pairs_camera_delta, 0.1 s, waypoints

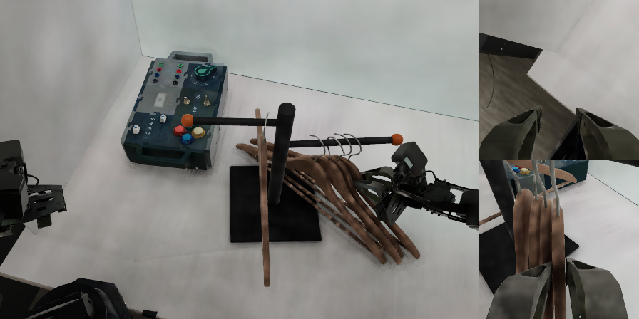R 255 44 807, -64 -18 75, 67 -61 42, 12. L -396 124 707, -29 47 83, 90 -17 41, 39. Camera 835, 0 -57 -82

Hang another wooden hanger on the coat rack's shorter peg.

R: position x=+7 y=-5 z=-14 rotation rx=+0.0 ry=+0.5 rz=+1.0 grip=-12 | L: position x=+0 y=+0 z=+0 rotation rx=+0.1 ry=+0.1 rz=+0.1 grip=+1
